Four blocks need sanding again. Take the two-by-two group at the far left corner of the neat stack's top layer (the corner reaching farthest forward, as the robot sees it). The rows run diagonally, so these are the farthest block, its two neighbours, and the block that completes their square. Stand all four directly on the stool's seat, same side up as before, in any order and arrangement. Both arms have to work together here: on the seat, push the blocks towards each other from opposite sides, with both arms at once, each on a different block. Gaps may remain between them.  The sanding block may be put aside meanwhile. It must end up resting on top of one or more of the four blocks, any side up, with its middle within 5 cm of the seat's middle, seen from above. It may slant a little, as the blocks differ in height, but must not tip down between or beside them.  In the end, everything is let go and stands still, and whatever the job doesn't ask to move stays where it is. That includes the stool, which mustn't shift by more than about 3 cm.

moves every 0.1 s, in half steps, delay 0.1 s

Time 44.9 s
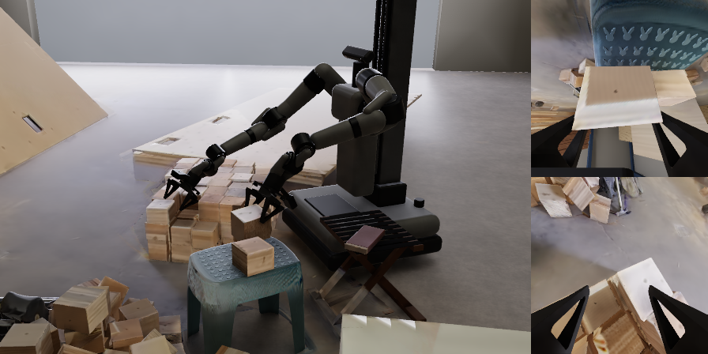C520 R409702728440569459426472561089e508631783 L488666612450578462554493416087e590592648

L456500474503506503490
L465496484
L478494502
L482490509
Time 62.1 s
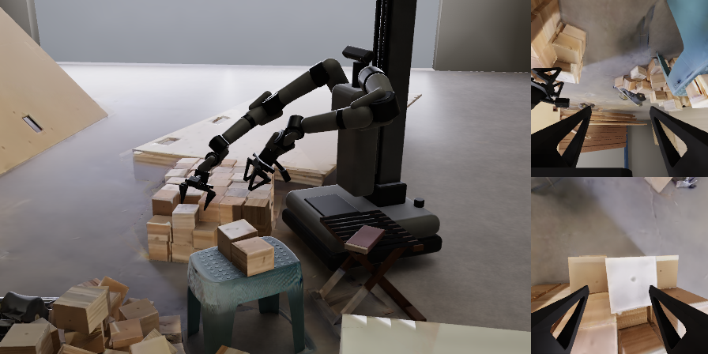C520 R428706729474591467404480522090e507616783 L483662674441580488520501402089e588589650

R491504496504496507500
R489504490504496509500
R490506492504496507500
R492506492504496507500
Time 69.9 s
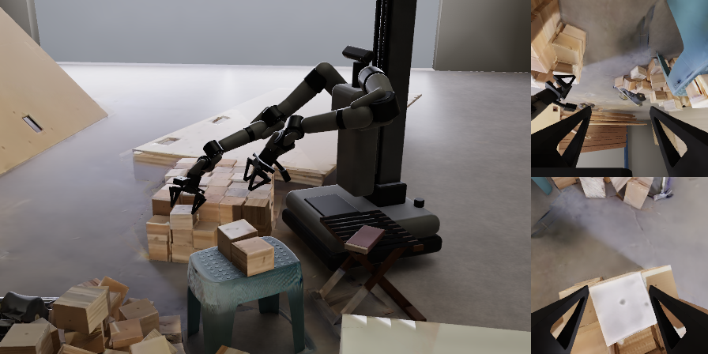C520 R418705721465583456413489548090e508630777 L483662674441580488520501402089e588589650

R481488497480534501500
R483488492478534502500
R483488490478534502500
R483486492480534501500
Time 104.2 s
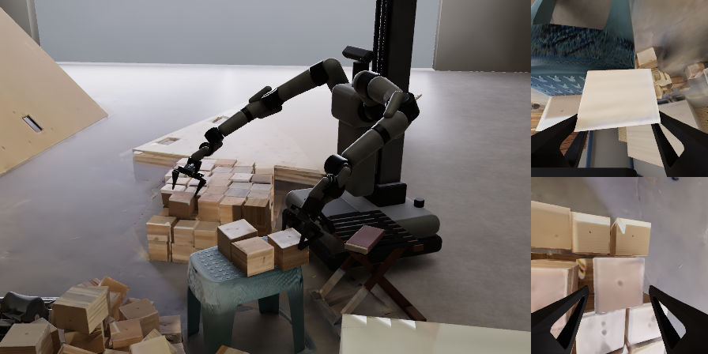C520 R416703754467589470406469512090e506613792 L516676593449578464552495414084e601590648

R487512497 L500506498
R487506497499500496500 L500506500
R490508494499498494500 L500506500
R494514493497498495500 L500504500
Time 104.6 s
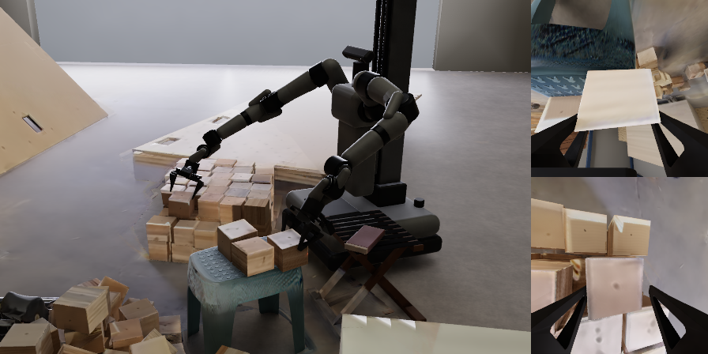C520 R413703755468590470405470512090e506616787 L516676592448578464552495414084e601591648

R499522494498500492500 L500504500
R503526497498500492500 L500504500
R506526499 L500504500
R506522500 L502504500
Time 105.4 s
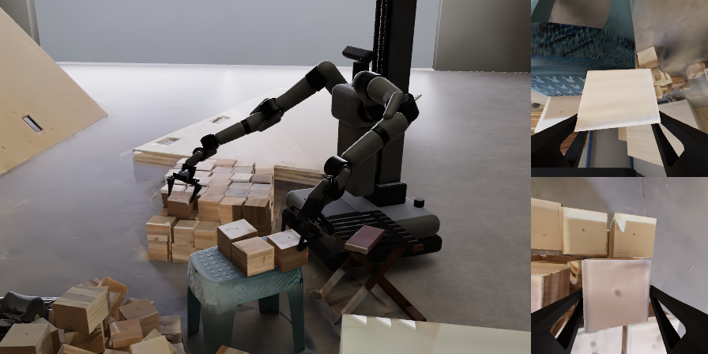C520 R412708754473591468404475512090e505623786 L516676592448577464552495414084e601591648

hold
hold
hold
hold
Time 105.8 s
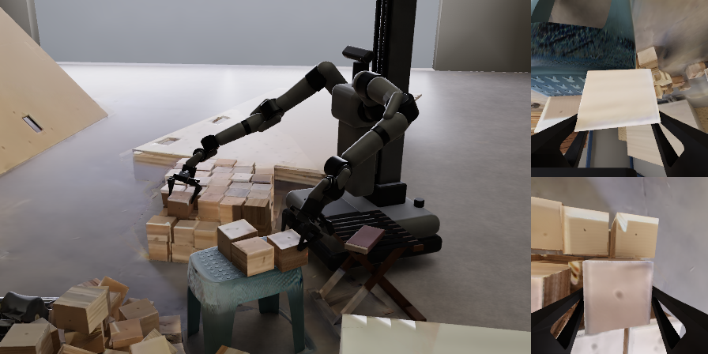C520 R413709754473591468404475512090e506623786 L516676592448577464552495414084e601591648

hold
hold
hold
R498504500 L500500500500500500514
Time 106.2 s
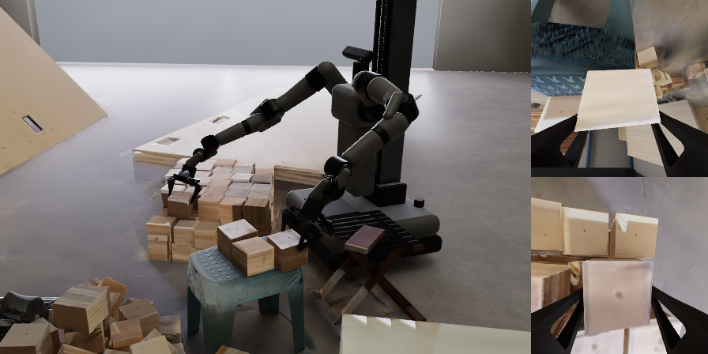C520 R413709754473591468404475512090e506624786 L516676592448577464552495414084e601591648

R498508500 L500500500500500500506
R502510500 L500500500500500500506
R504508499
R502502500500500500460 L503490505
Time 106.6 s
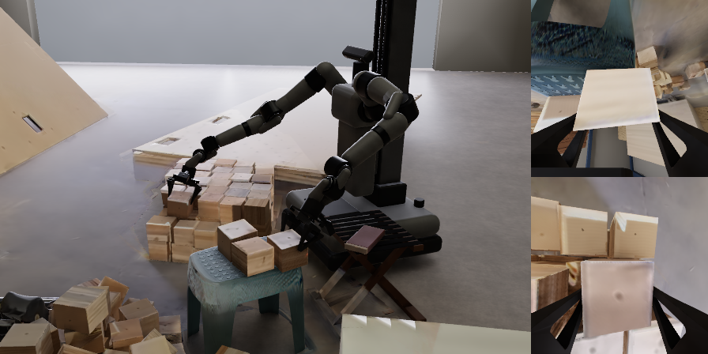C520 R412710754472591468404475512090e506625786 L516676592448577464552495415088e601590648

R501498498500500500460 L506478507
R500498500500500500460 L509460512
R502500500500500500460 L515448511
R500494498501500504460 L529448517
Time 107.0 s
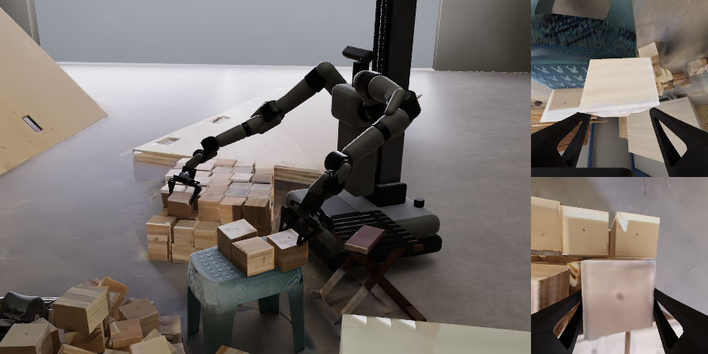C520 R413710754473591468404475512086e506625786 L515669594446576464551495414089e604587649

R499490494500500506490 L541454523
R496486493498500507490 L540462550501502498500
R495484495498500509490 L529466573501504498500
R492480492497500511490 L485482603504510499500
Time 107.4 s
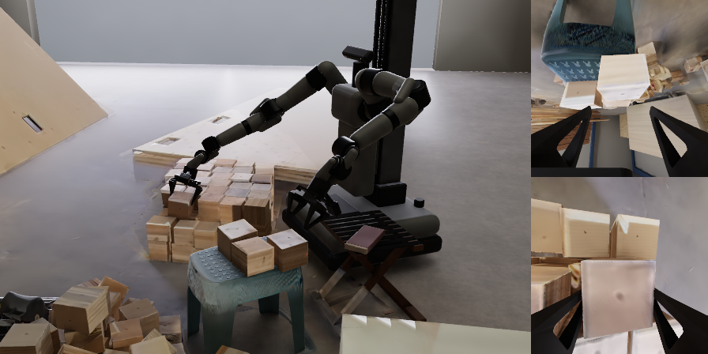C520 R413710753470590468405473513086e506622785 L520661603446577466548495413089e611581652

R489476490497500511490 L454494613504512499500
R489472490497500511490 L439504625505514497500
R487468489499498511490 L433508635507516496500
R486460487498498509490 L433508633507516496500
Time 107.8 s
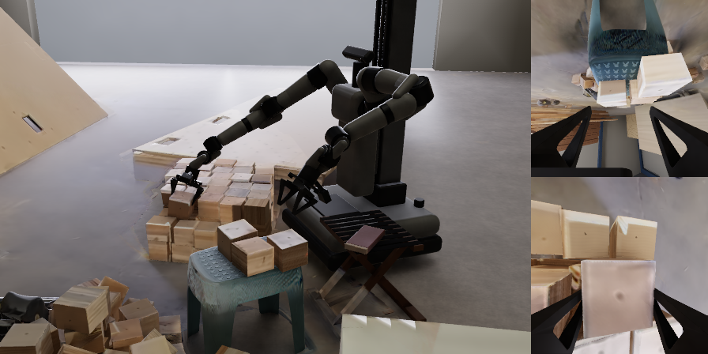C520 R414709752466589468406469512086e506620786 L510660625443577471541496409089e611579653

R485456489498500507490 L436508630505516497500
R486448495498500507490 L437510632505518497500
R488448503500502506490 L435508634505518497500
R489436505 L436508630505518497500
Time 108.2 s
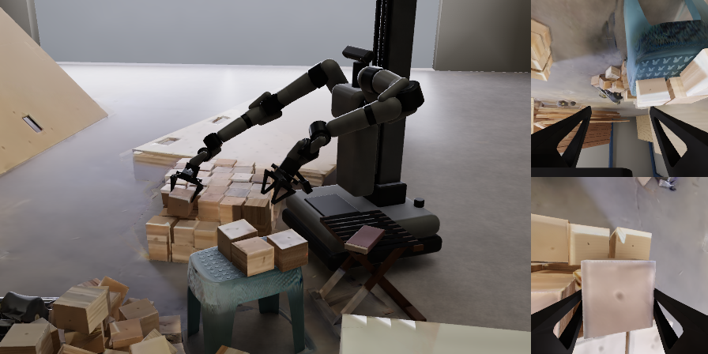C520 R415703749466588466406468512086e506616789 L497662648442579478532498405089e602583651

R490424501 L439506631505518497500
R491408496 L448504610505514497500
R493404496 L456502596505512497500
R512422499501482504490 L474504567503510497500
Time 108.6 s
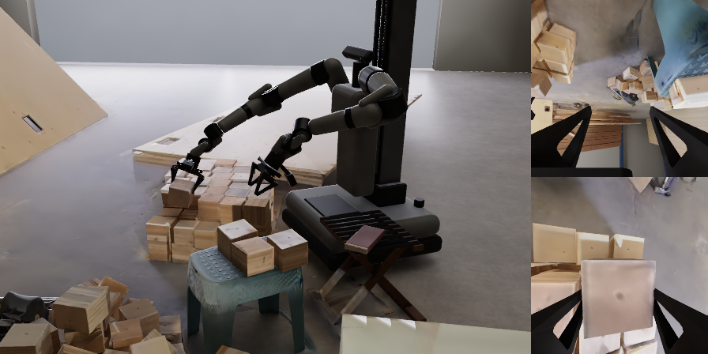C520 R416691747466588466406468512086e507609796 L486663669441580486523500403089e592587650

R535442499502464501490 L483504546501506498500
R565470502505444497490 L494504518
R577488503507432496490 L500502508
R583492503509426496490 L505502503
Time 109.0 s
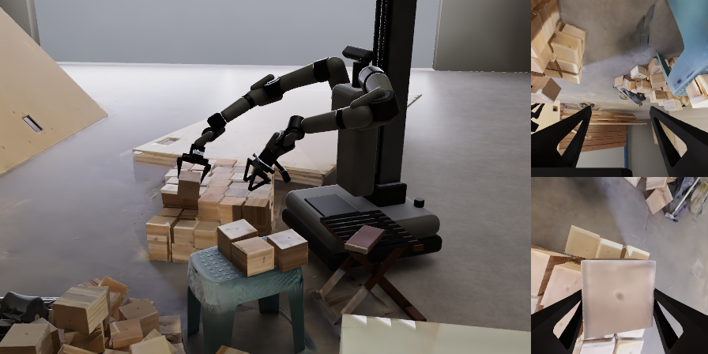C520 R429686745482589459408470476086e509602803 L483663675441579488520500402089e587589650

R583492502509428496490 L504502501
R584488497507426496490 L504502501
R585490493505426497490 L504502501
R586496497507426496490 L504502501
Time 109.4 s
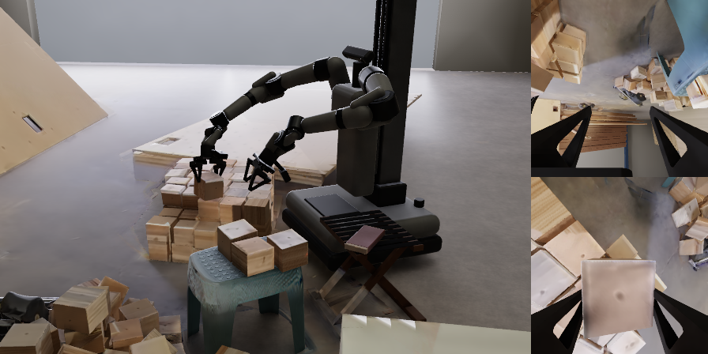C520 R448686744509592461432477431086e510601806 L483663675441580488520500402089e587589650

R586498497507428494490
R573496494505438495490e495514495
R563496488503446495490e494516491
R545496491501462498490
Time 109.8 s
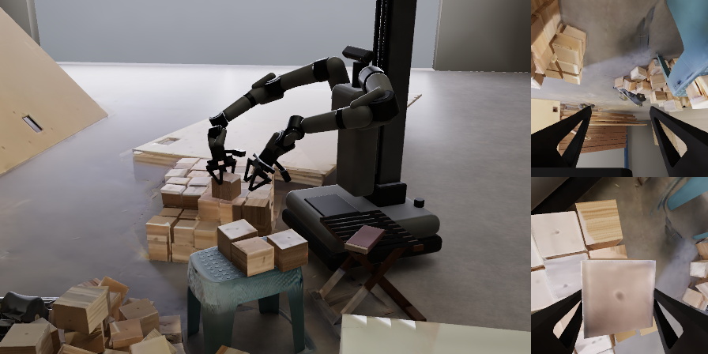C520 R463686744527592473468483407086e509602806 L484663675441580488520500402089e587589650

R531498492501474498490
R513494495500488500490
R502494493
R496494499
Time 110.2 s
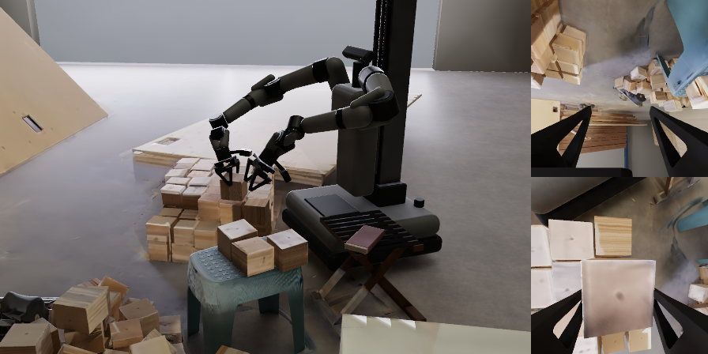C520 R468687744532592478479484404086e509603805 L484663675441580488520500402089e587589650

R498494499
R498494499
R498494499
R498494499
R498494499
R498496499
hold
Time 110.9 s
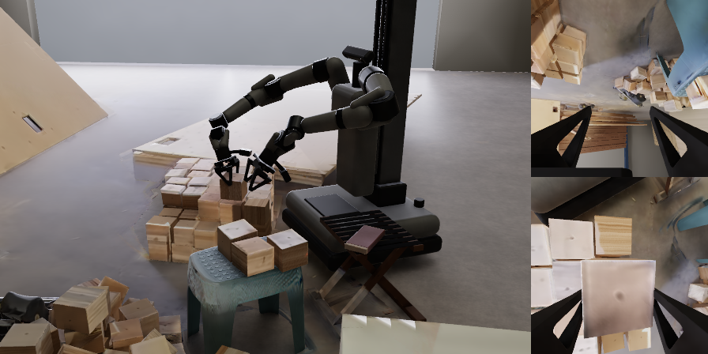C520 R467686744531592478479484404086e509603804 L484663675441580488520500402089e587589650

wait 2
R500506500
R500514500500498500490
R500520502
R504526499
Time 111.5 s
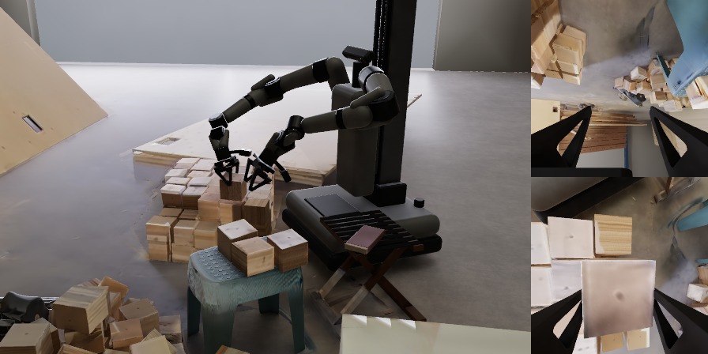C520 R467687744531593478480484403086e509604804 L484663675441580488520500402089e587589650

R505524497
R503522497
R501518498
R501518498
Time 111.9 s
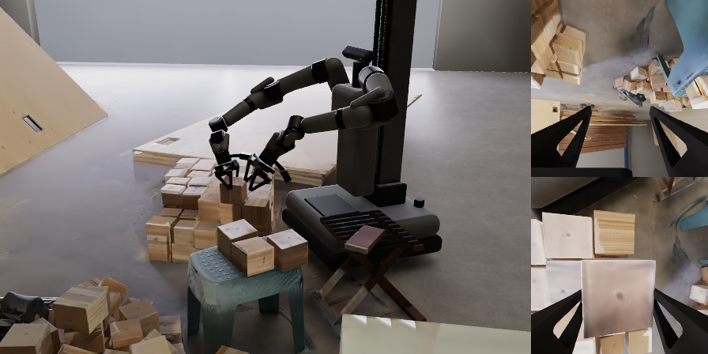C520 R467691744531593478480484403086e508606803 L484663675441580488520500402089e587589650

R503512497
R503508497
R504506499
R504508499
R504508499
R504506499
R502504500
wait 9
R502502501502498500514
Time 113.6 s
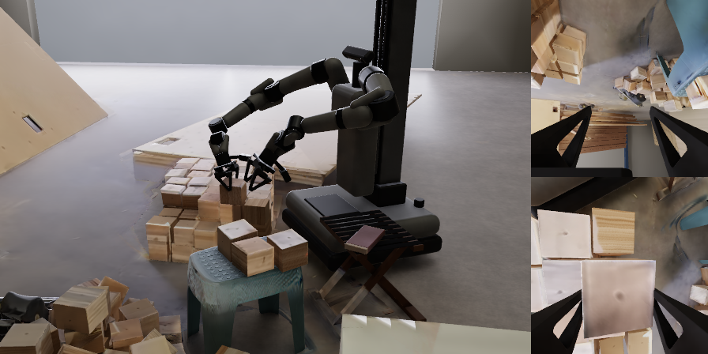C520 R467692743531592478480484403086e508607802 L484663675441580488520500402089e587589650

hold
hold
hold
hold
